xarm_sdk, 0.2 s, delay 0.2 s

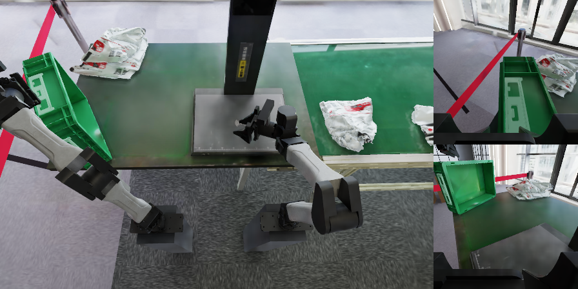R 325 -71 170, 45 87 -22, 89 -46 -1, 53. L 347 637 323, 81 43 -40, 48 -88 2, 44. Camera -140 34 914, 47 -2 -88, -2 -100 1
right.set_servo_cartesian([324.6, -70.6, 169.9, -176.3, -77.3, 58.7])
right.set_gripper_position(607)
left.set_servo_cartesian([347.4, 636.7, 323.1, 176.7, -66.2, 31.5])
left.set_gripper_position(500)

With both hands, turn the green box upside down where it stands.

right.set_servo_cartesian([324.6, -70.6, 170.0, -176.1, -77.2, 58.4])
right.set_gripper_position(632)
left.set_servo_cartesian([343.8, 635.9, 304.9, 177.6, -66.3, 31.5])
left.set_gripper_position(381)
